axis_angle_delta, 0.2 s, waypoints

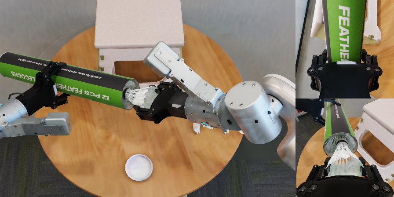R 520 11 221, 46 63 -62, 83 -56 4, 49. L 610 214 152, 78 -52 -36, -47 -10 -87, 67. Camera 157 4 859, 50 1 -87, 1 -100 -1

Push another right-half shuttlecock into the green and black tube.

right position: 0.7 1.5 -0.5; rotation: 0.14 -0.42 0.90 0.2; gripper: 4.9
left position: 0.0 0.0 0.0; gripper: 2.6
